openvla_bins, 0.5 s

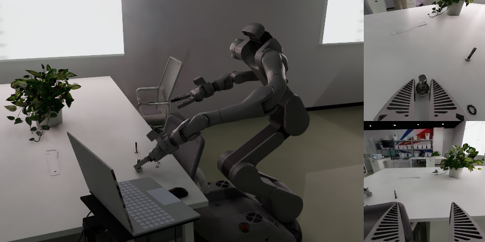R -36 -101 2160, -90 41 -17, -32 -32 89, 119. L -201 204 1750, -69 50 52, 41 -32 85, 38. Camera 829, 0 -94 -34

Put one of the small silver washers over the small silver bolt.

97 128 106 140 117 114 53 158 107 102 128 128 128 100
